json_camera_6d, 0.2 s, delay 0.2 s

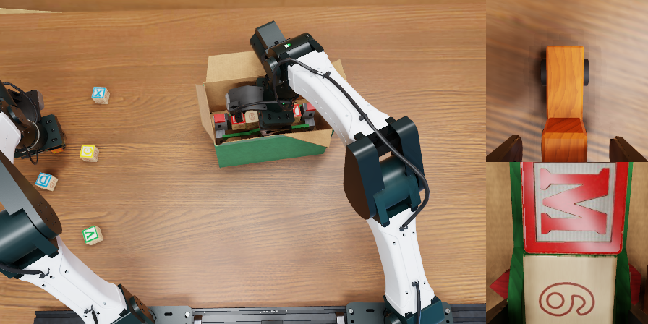R 47 -94 895, -21 34 92, -14 -94 32, 55. L -430 -51 913, -8 2 100, 95 -30 8, 48. Camera 882, -1 -33 -94
{"right": {"position": [0.047, -0.094, 0.895], "rotation": [-0.968, 0.066, -0.242, -0.143, -0.936, 0.320], "gripper": 0.055}, "left": {"position": [-0.430, -0.051, 0.913], "rotation": [-0.301, -0.954, -0.004, 0.950, -0.300, 0.080], "gripper": 0.048}}

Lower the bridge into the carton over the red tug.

{"right": {"position": [0.050, -0.092, 0.904], "rotation": [-0.970, 0.060, -0.234, -0.135, -0.939, 0.318], "gripper": 0.030}, "left": {"position": [-0.429, -0.050, 0.914], "rotation": [-0.302, -0.953, 0.001, 0.950, -0.301, 0.080], "gripper": 0.049}}
